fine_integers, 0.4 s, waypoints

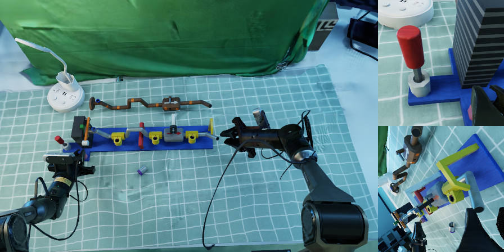R 379 -173 118, 32 67 -67, -57 -43 -70, 26. L 363 320 48, 87 -9 -48, -10 -100 0, 10. Camera 48 -27 902, 43 -3 -90, -3 -100 2
37927,-17278,11835,-21360,8768,-646,2637,36269,32045,4768,26599,-1333,15737,1049

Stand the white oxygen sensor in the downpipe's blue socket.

37929,-17279,11843,-21349,8772,-661,2674,32804,29914,13610,26672,-1349,15716,0
